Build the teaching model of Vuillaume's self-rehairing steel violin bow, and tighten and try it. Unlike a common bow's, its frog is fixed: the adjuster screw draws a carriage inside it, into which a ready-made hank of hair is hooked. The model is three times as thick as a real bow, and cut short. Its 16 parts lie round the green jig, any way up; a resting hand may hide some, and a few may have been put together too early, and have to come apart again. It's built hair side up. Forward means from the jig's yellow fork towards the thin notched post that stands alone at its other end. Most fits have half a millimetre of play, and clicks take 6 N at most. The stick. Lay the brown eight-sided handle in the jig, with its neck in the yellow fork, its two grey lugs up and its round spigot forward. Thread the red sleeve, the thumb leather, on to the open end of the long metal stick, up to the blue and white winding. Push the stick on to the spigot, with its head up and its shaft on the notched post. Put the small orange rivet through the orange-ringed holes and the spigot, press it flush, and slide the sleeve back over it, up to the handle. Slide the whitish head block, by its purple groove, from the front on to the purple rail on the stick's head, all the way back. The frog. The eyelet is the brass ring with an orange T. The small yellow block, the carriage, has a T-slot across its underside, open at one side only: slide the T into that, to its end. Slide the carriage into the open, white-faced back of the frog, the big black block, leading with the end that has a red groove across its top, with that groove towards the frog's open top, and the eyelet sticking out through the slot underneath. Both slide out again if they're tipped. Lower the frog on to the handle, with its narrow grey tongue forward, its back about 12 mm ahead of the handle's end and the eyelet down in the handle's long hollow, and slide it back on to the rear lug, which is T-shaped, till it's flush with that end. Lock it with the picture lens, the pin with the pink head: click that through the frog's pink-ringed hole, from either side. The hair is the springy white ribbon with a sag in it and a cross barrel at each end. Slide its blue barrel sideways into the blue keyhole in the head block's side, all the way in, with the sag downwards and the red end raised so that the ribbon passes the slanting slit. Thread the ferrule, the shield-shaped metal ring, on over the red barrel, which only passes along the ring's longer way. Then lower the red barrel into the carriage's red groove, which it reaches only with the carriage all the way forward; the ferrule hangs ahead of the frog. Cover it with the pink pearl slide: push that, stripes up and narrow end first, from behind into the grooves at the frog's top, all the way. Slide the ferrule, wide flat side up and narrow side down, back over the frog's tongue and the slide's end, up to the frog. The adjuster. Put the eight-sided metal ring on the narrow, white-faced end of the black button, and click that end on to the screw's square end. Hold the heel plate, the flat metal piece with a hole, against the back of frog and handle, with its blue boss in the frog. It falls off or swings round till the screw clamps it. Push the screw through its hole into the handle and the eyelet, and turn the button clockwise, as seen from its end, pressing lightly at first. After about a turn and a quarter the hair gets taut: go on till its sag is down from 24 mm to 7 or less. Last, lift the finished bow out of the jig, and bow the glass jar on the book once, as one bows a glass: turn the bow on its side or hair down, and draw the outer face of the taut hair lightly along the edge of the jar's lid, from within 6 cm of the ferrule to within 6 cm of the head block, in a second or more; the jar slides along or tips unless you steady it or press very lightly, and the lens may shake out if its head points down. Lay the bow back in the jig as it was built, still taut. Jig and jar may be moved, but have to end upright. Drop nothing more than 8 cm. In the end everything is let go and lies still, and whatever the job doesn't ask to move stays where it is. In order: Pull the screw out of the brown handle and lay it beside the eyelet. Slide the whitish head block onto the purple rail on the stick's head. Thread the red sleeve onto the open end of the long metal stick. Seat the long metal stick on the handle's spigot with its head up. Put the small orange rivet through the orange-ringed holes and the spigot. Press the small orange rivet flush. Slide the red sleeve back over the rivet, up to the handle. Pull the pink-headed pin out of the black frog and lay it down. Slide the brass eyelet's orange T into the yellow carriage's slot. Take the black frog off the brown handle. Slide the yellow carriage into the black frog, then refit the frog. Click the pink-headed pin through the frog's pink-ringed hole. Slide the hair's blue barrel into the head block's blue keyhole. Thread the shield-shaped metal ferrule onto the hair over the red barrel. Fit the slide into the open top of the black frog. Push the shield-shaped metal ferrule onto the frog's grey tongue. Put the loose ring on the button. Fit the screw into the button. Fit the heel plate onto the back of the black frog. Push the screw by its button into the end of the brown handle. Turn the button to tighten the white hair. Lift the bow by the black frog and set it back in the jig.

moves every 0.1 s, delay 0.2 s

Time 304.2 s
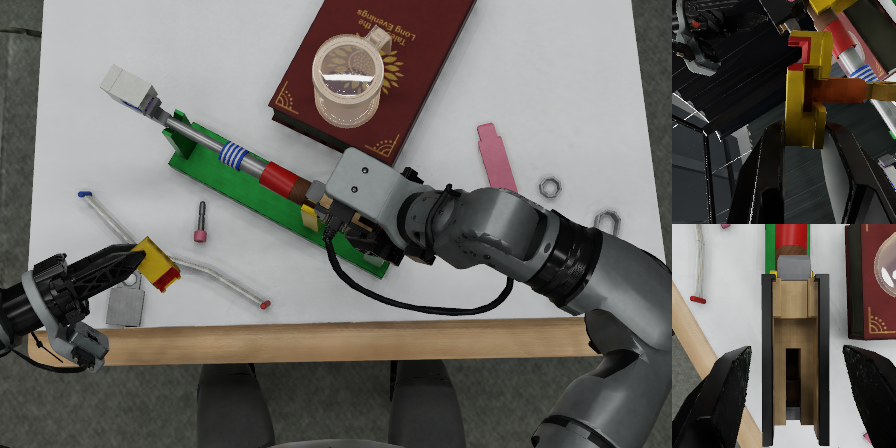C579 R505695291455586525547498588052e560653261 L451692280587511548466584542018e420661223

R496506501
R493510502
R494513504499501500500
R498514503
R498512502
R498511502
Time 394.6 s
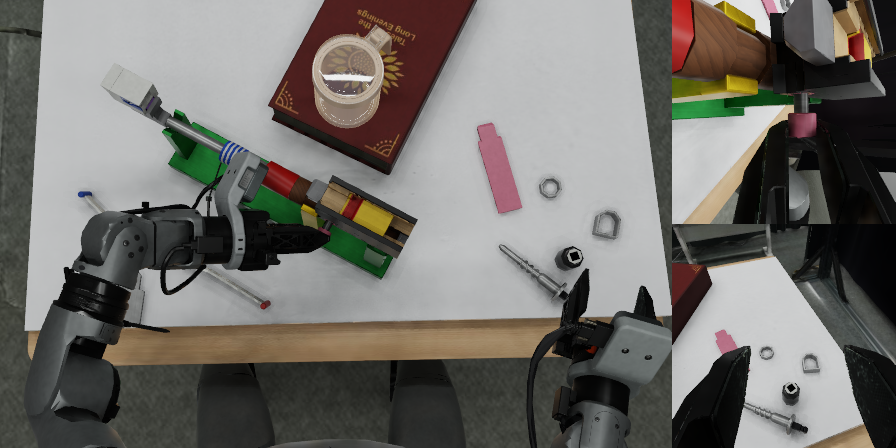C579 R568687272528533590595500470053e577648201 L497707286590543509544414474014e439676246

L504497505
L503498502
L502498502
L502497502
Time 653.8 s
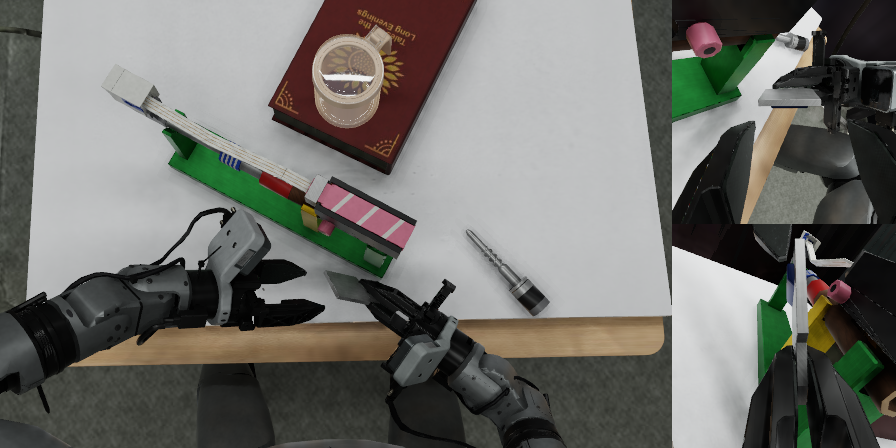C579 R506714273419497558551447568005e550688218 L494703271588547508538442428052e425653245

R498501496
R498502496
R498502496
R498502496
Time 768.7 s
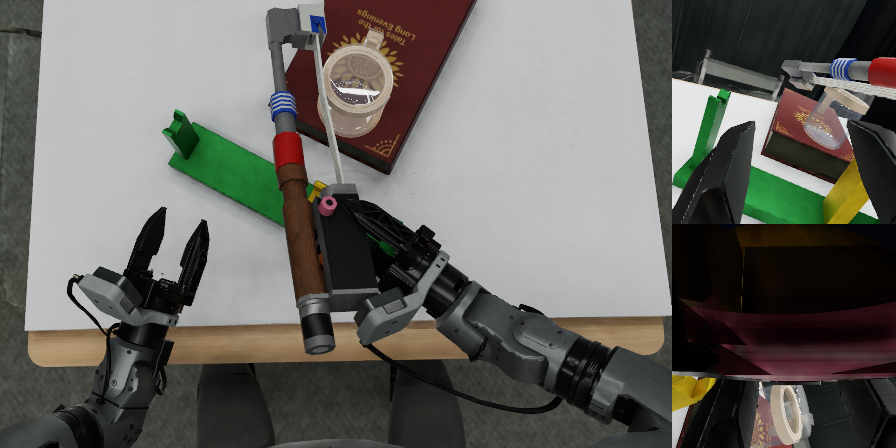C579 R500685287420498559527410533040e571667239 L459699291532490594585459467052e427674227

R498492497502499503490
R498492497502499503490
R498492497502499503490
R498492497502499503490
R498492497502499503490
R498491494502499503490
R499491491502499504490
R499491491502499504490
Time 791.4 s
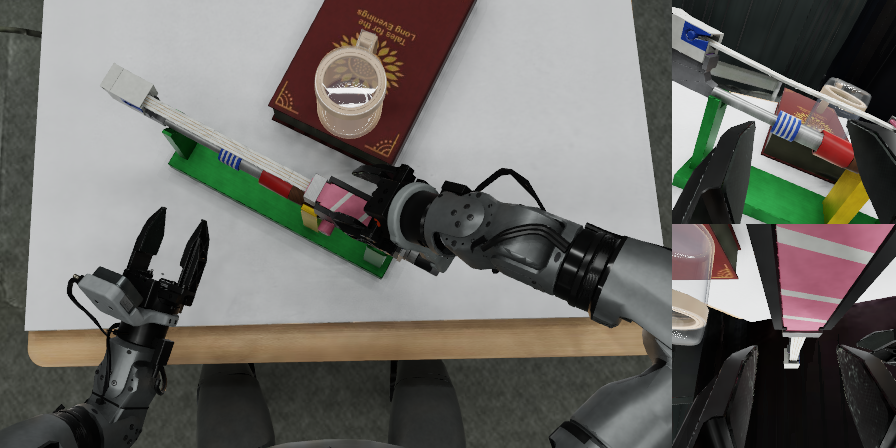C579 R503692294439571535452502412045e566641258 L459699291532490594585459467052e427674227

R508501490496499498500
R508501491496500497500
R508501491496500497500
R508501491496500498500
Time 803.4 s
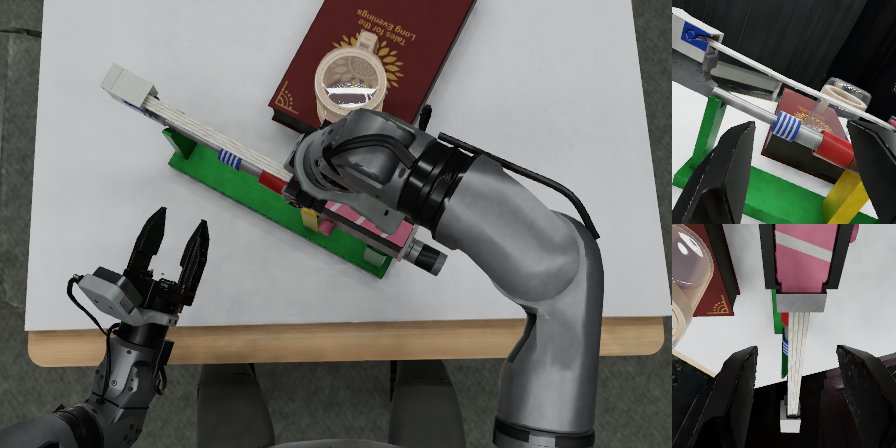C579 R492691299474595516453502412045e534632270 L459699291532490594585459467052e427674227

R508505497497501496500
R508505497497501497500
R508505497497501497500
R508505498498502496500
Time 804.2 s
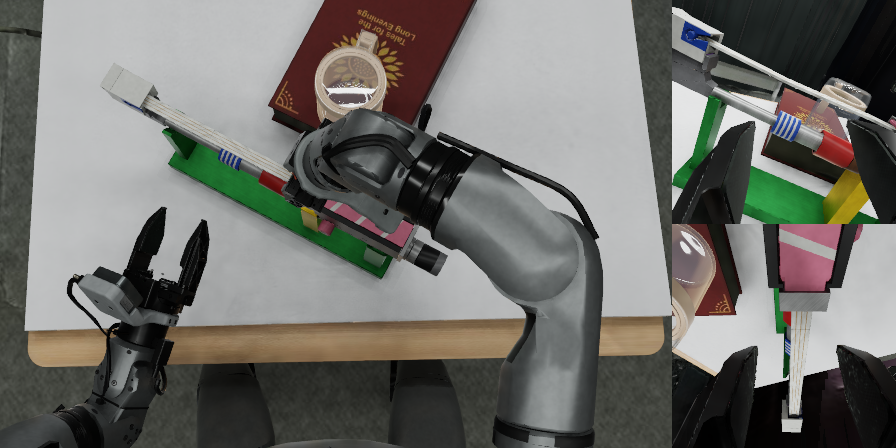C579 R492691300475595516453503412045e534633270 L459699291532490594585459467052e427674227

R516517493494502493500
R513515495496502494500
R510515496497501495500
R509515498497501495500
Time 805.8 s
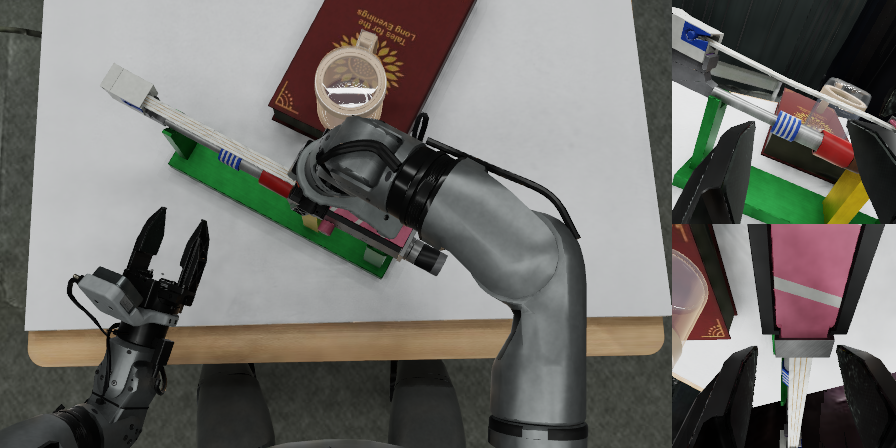C579 R493698299478597512453501412045e532636270 L459699291532490594585459467052e427674227

R510505497497502496500
R510506497497502496500
R509506496497502496500
R509506496497501496500
R509506496497501496500
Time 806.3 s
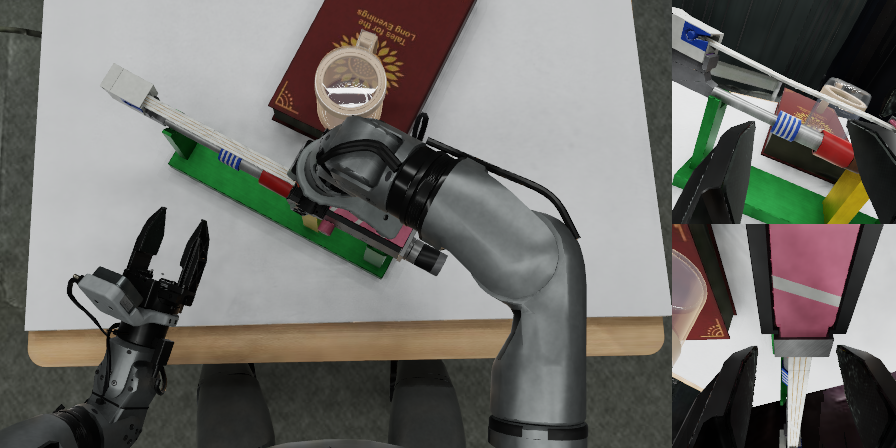C579 R493698299478597512453501412045e532636270 L459699291532490594585459467052e427674227

R509506496497501496500
R510506497498501496500
R510506497498501496500
R510506496498501496500
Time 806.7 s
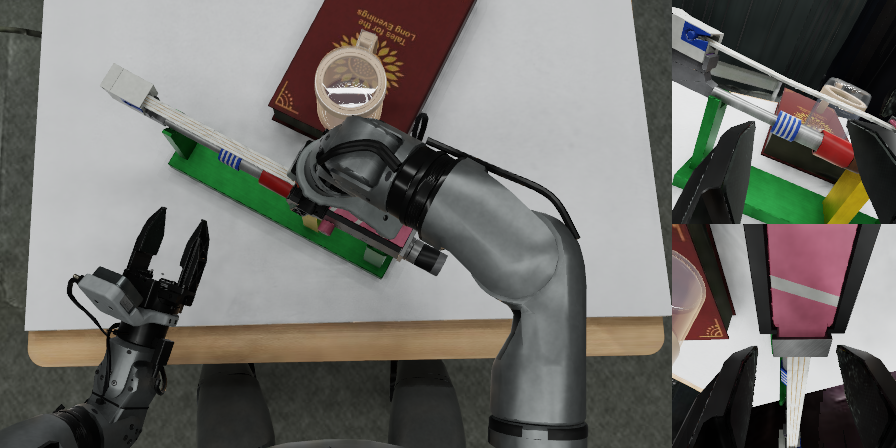C579 R493698298478597512453500411045e532636270 L459699291532490594585459467052e427674227

R509506496497501496500
R509506496497502496500
R509506497497502496500
R509506497497502496500
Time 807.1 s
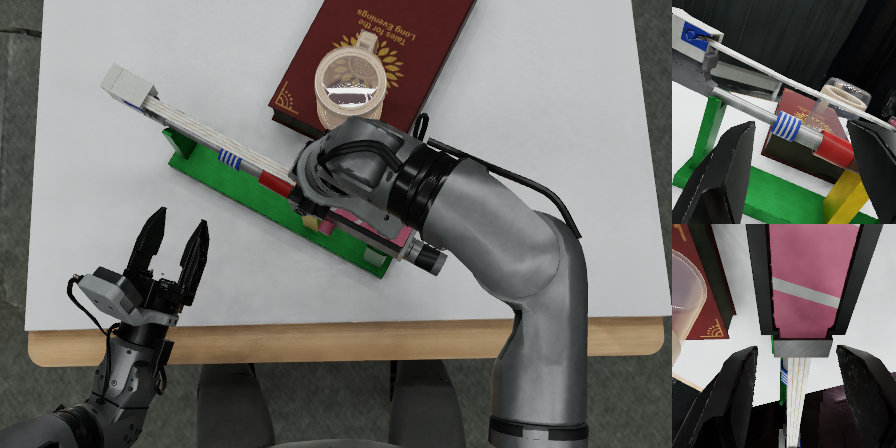C579 R493698298478597512454501411045e532636270 L459699291532490594585459467052e427674227

R509506496497501496500
R510506496497501496500
R510506496497501496500
R510506496497501496500
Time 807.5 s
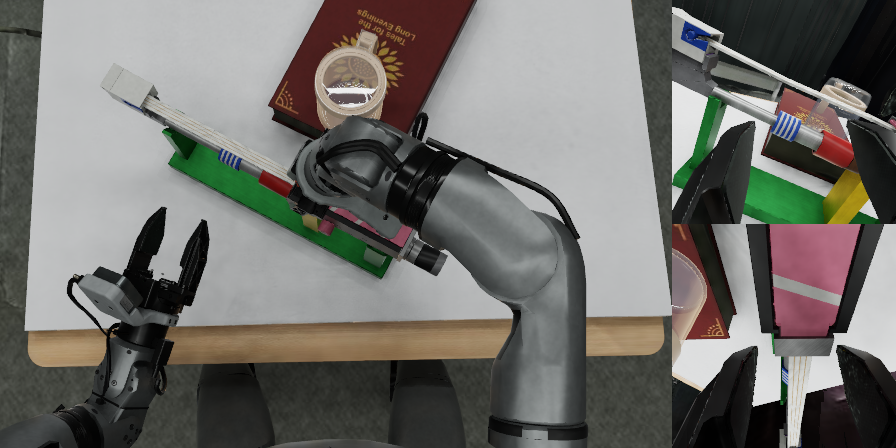C579 R493698299478597512453500412045e532636270 L459699291532490594585459467052e427674227

R510506496497501496500
R510506496497502496492
R510506496498502496492
R510506496497502496484
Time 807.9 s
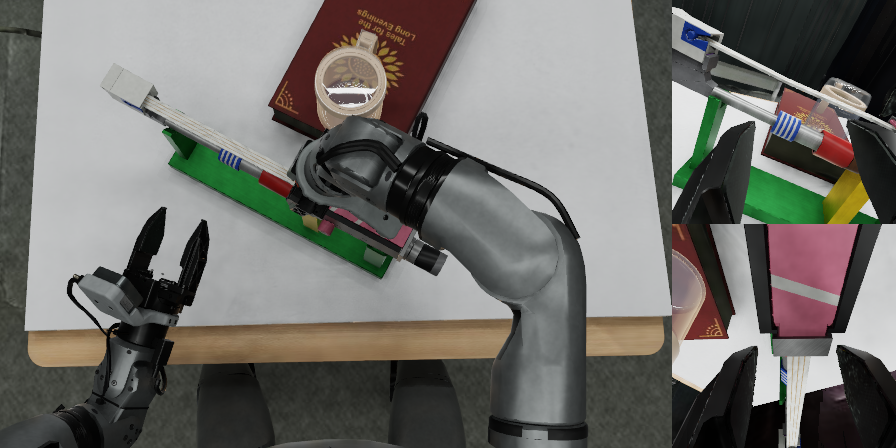C579 R493698298478597512454500411043e532636270 L459699291532490594585459467052e427674227

R509506495497501496484
R508505496497501496484
R509505496497501496484
R509505496497501496492
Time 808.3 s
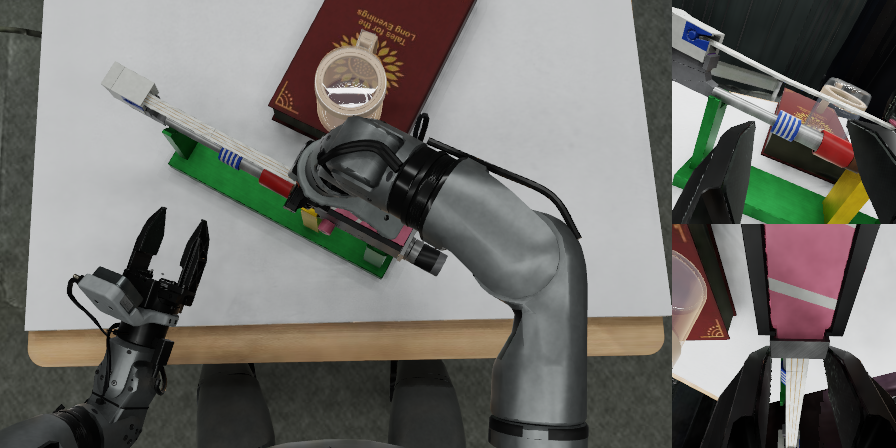C579 R493698298478597512453501411028e532636270 L459699291532490594585459467052e427674227

R509506496497501496492
R509506496497501496492
R509505497497501496490
R509505497498502496490
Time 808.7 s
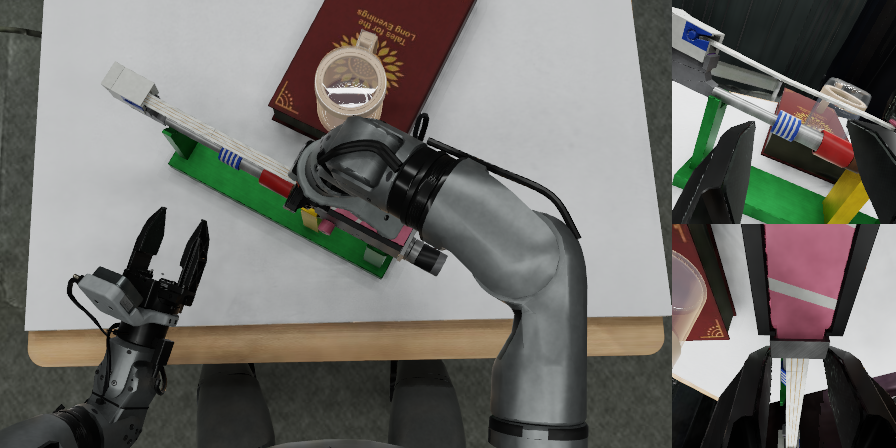C579 R493698298478597512454500411028e532636270 L459699291532490594585459467052e427674227

R509506497498502496490
R509505496497501496490
R509505496497501496490
R509505496497501496490
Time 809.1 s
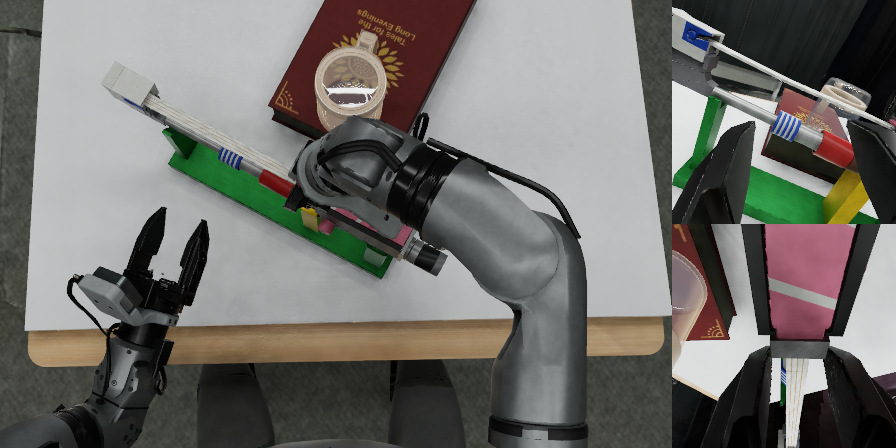C579 R493698299478597512453500411028e532636270 L459699291532490594585459467052e427674227

R509505496498501496490
R509506496498501496490
R509506496497501496490
R509505496497502496490
R509505496497502496490
R509505496497502496490
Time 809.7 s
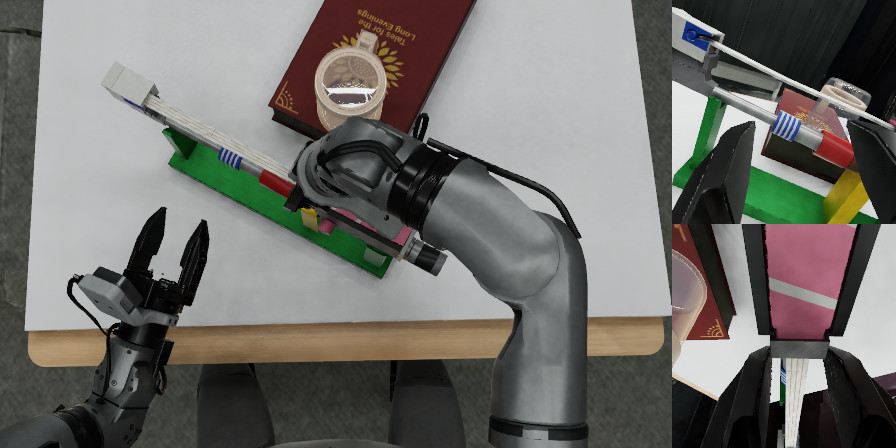C579 R493698298478597512454501411028e532636270 L459699291532490594585459467052e427674227

R509505497497501496490
R509505497497501496490
R509505497498502496490
R509506497498501496490
R509506496497501496490
R509505496497501496490
R509505496497502496490
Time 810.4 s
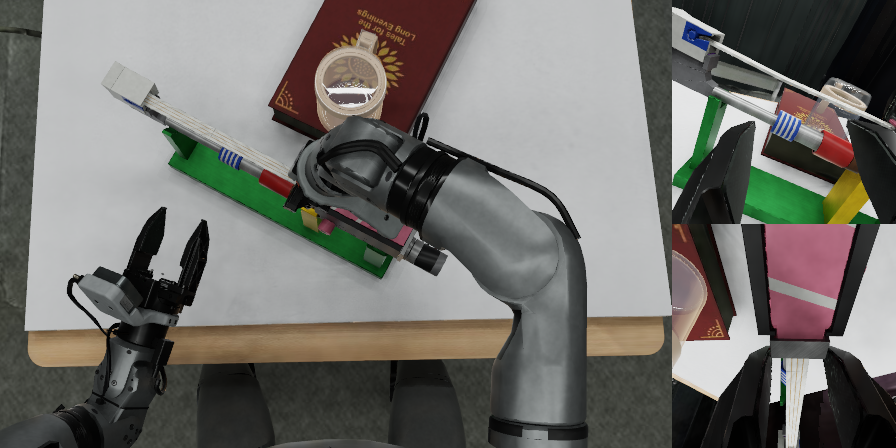C579 R493698298478597512454500411028e532636270 L459699291532490594585459467052e427674227

R509505496498502496490
R509505497498501496490
R509505496497501496490
R509505497497501496490
R509506497497501496490
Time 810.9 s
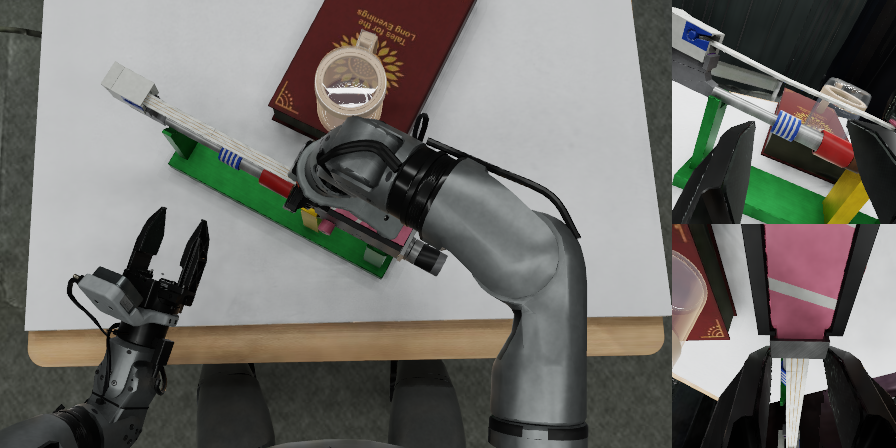C579 R493698298478597512453501411028e532636270 L459699291532490594585459467052e427674227

R509506497498501496490
R509505497498501496490
R509505496498501496490
R511506495497502496490
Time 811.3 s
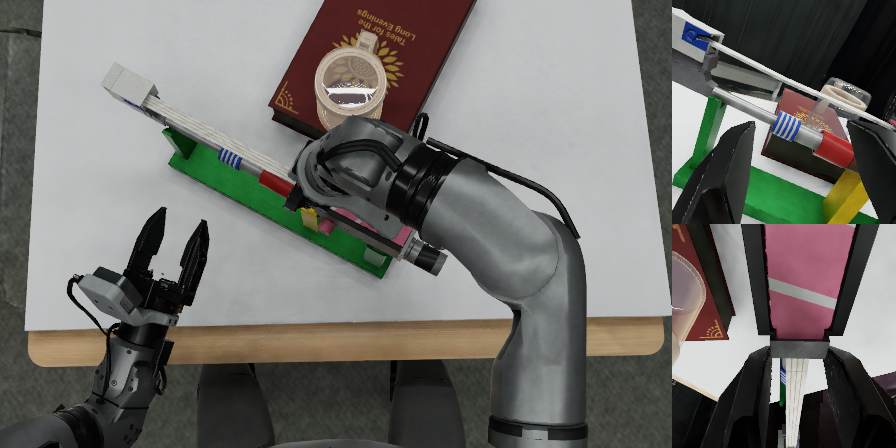C579 R493698298478597512454500411028e532636270 L459699291532490594585459467052e427674227

R512507495497502495490
R514508495496502495490
R515508494496502494490
R514508494496502495490
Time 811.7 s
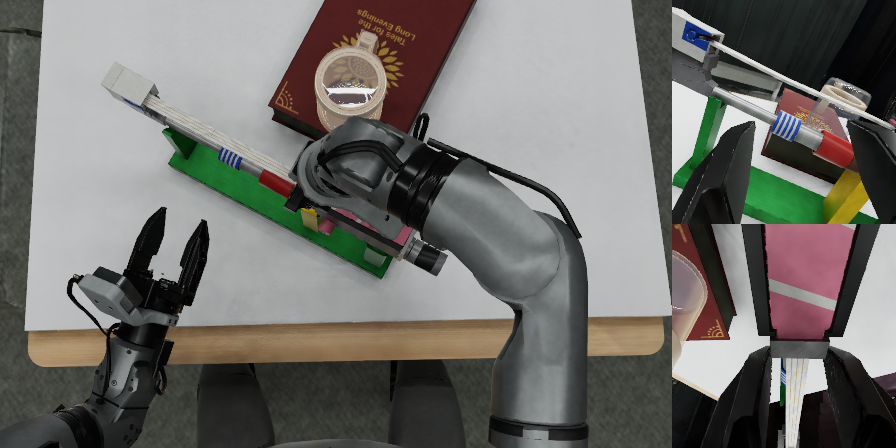C579 R493698298478597512454501411028e533636270 L459699291532490594585459467052e427674227

R514508494496502495490
R514508495496502495490
R514508495496502494490
R514508495496502494490
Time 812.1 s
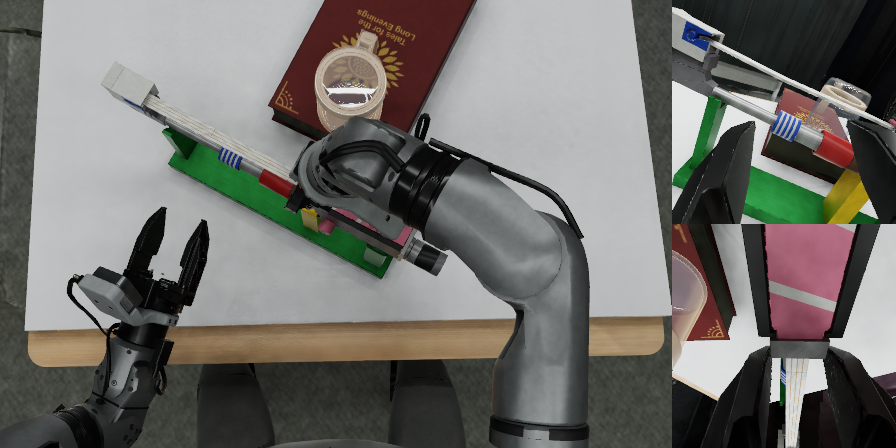C579 R493698298478597512454501411028e533636270 L459699291532490594585459467052e427674227

R514508495496502494490
R514508495496502494490
R514508495496502494490
R513508494496502494490
R514508494497502494490
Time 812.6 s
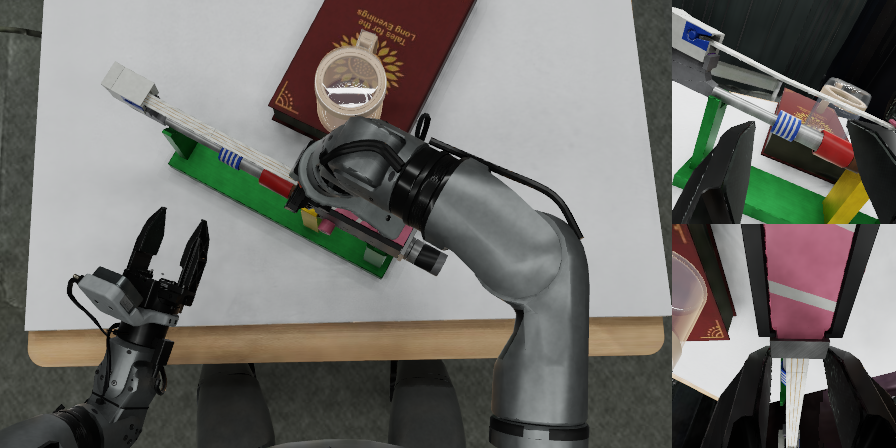C579 R493698298478597512453500412028e533636270 L459699291532490594585459467052e427674227

R513508494497502494490
R514508495497502494490
R514508495496502494490
R514508495496502494490
R514508495496502494490
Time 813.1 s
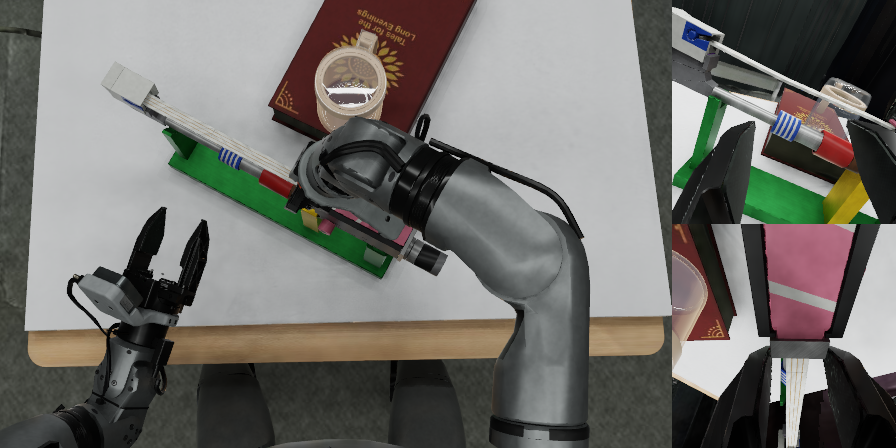C579 R493698298478597512453501412028e533636270 L459699291532490594585459467052e427674227

R513508494496502495490
R513508494496502495490
R513508494496502495490
R514508495496502494490
R514508495496502494490
R514508495496502494490
R513508494496502494490
R513508494496502494490
R513507494496501495490
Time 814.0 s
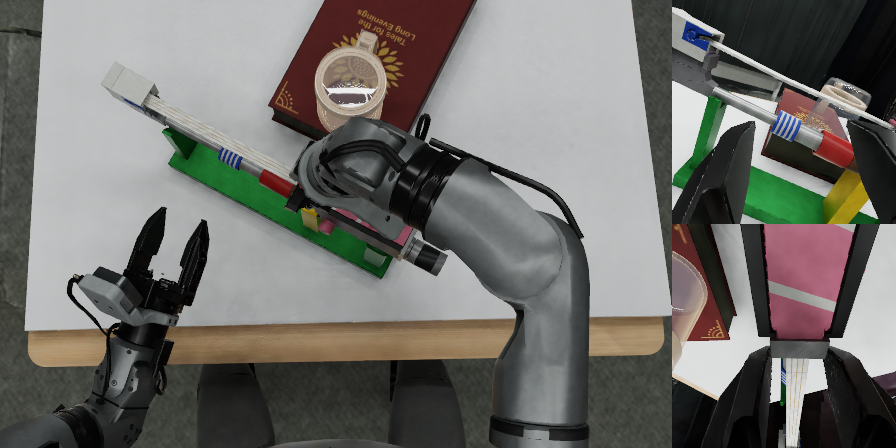C579 R493698298478597512453500412028e533636270 L459699291532490594585459467052e427674227

R513507495497501495490
R513506494497501495490
R513505494497502495490
R513505495497502495490
R513506495496502495490
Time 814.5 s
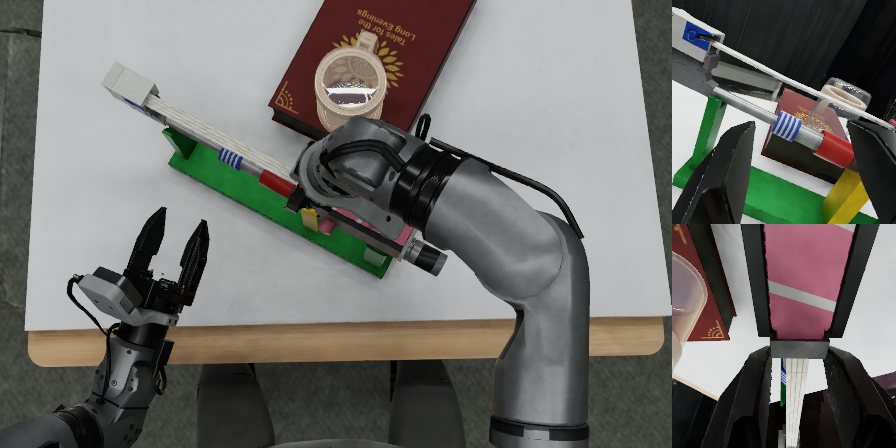C579 R493698298478597512454501411028e533636270 L459699291532490594585459467052e427674227

R513506495496502495490
R513505495496502495490
R513506495496502495490
R513506495496502495490
R513506495497502495490
R513506495497501495490
R511504496497501496490
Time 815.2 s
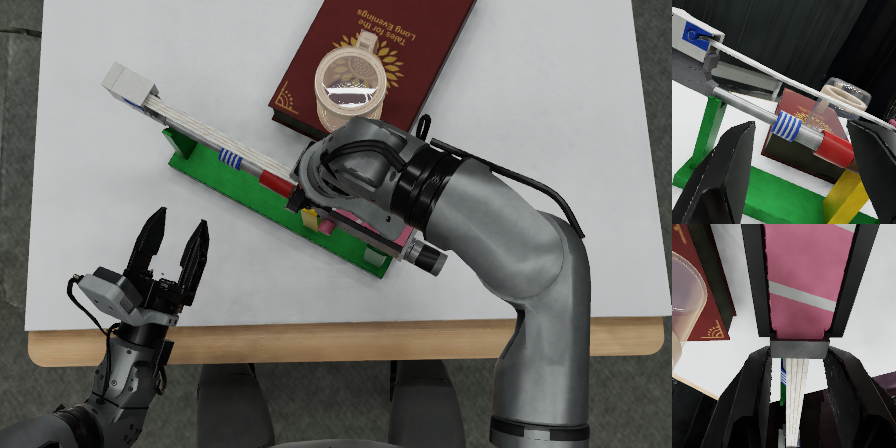C579 R493698298478597512453500412028e533636270 L459699291532490594585459467052e427674227

R509503498498502497490
R509503497498502497518
R509503497498502497518
R506503498498501498512
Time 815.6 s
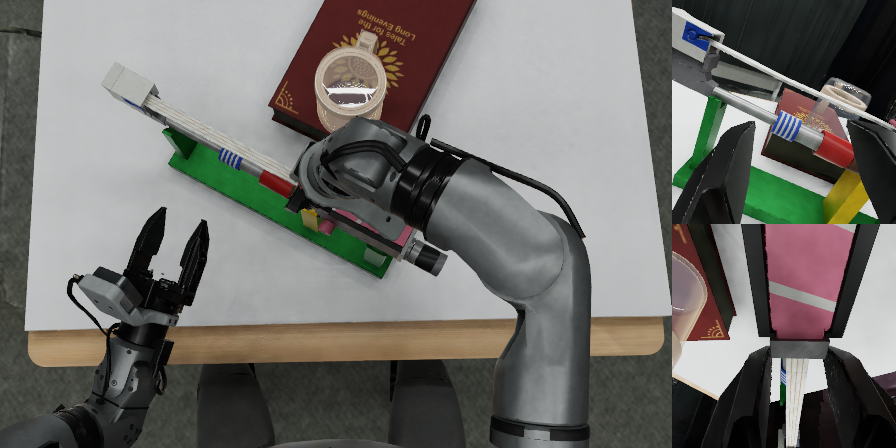C579 R494698298479597512453501412031e533636270 L459699291532490594585459467052e427674227

R502503497
R502503497
R503502498
R503502498
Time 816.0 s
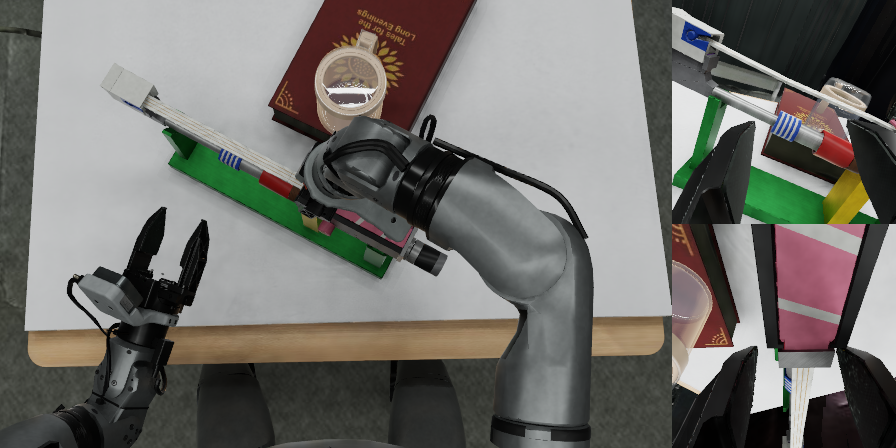C579 R495699298480597511453501412045e534636270 L459699291532490594585459467052e427674227

R506494496
R508487495
R508483493
R504489494
R504491494
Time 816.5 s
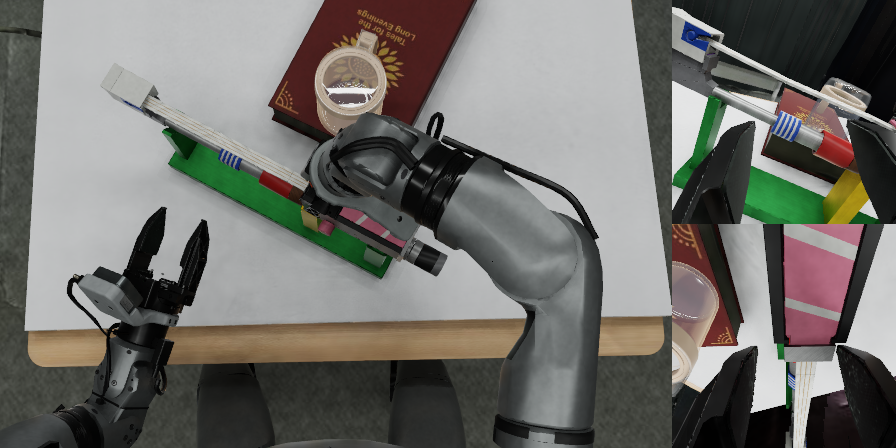C579 R497696298481597512452501412045e535634270 L459699291532490594585459467052e427674227

R504492495
R504491495
R504492496
R504492496
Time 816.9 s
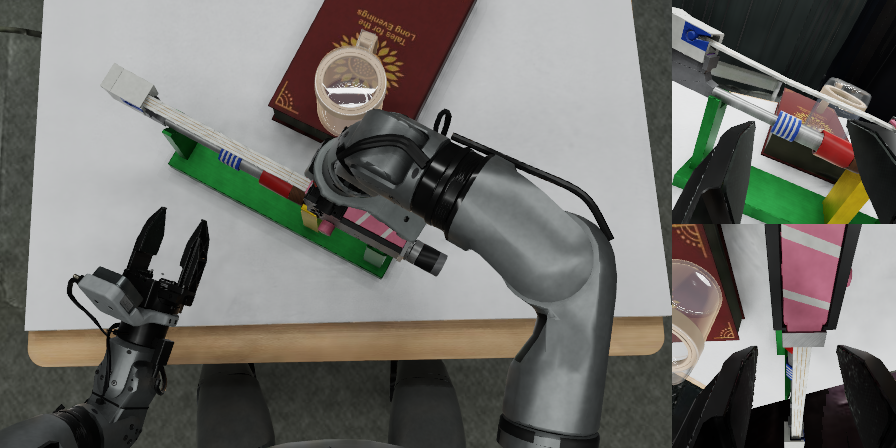C579 R498692297481597511452501412045e537631270 L459699291532490594585459467052e427674227

R504492496
R503493495
R502495496
R502498496
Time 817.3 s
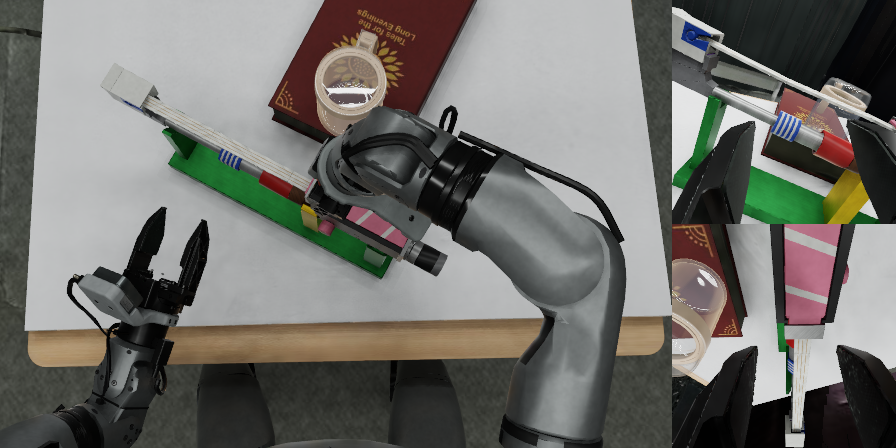C579 R499689297481597512452501412045e538630269 L459699291532490594585459467052e427674227

R502500497
R502500497
R501500498
R501500498
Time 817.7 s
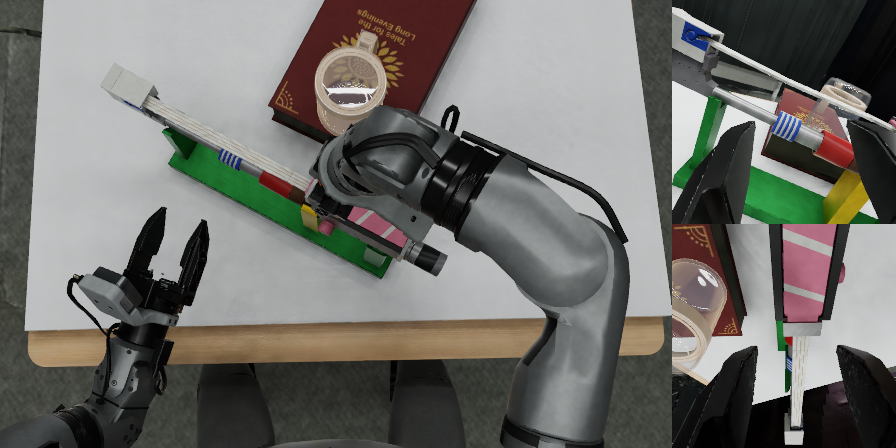C579 R499688296481597512452501412045e538629269 L459699291532490594585459467052e427674227

R501500498
R502500498
R502500498
hold
hold
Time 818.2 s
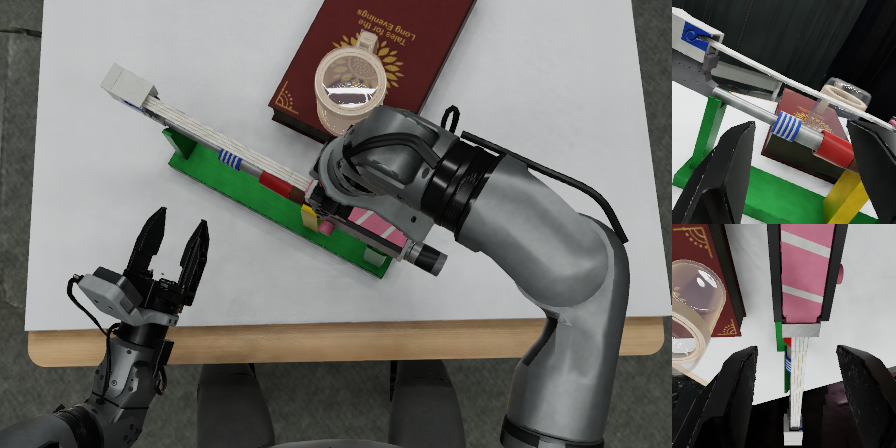C579 R499688296481598511452501412045e538629269 L459699291532490594585459467052e427674227

hold
hold
hold
hold
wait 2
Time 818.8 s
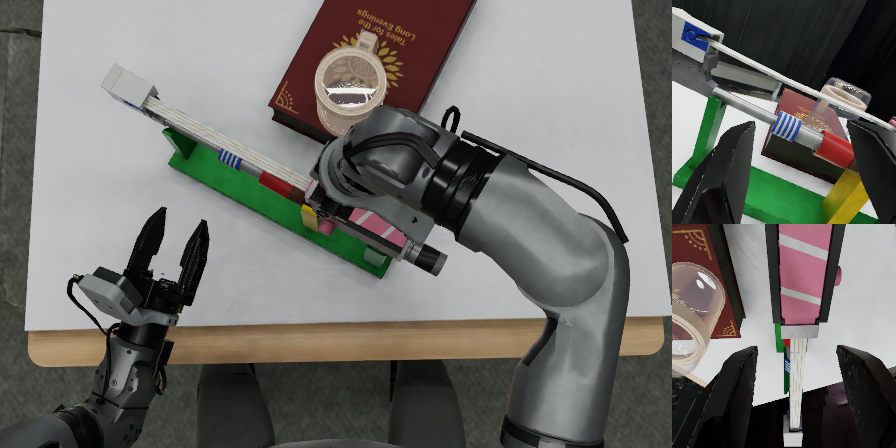C579 R499688296481598511452500412045e538629269 L459699291532490594585459467052e427674227

hold
hold
hold
hold
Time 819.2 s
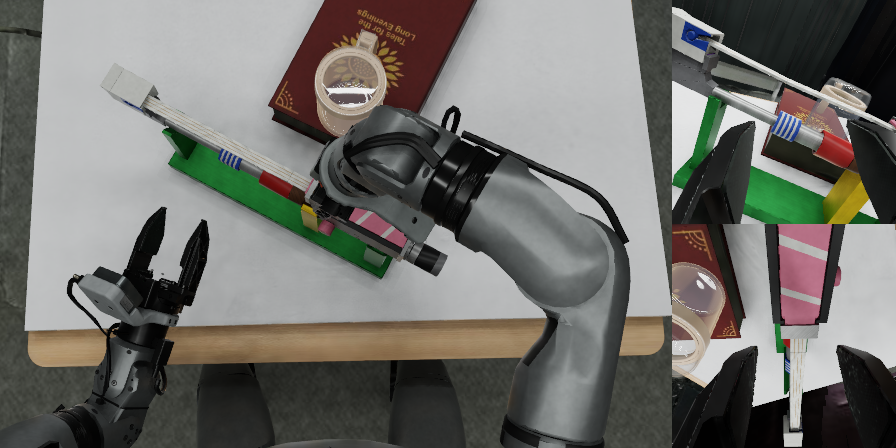C579 R499688296481598511452500412045e538629269 L459699291532490594585459467052e427674227

hold
hold
hold
hold
